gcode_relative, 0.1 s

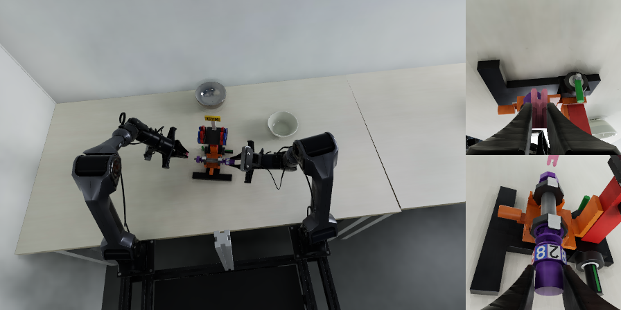R 316 -65 58, 30 82 -49, 94 -18 29, 22. L 353 127 90, -3 -63 -78, 98 -18 11, 12. Camera -156 -33 998, 47 -3 -88, -9 -100 -1

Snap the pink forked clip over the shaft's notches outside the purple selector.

T1 G91 G1 X0.0 Y0.0 Z0.0 A0.0 B0.0 C0.0 S0.0
T2 G91 G1 X-0.9 Y0.2 Z-0.2 A0.1 B-0.2 C0.2 S0.0
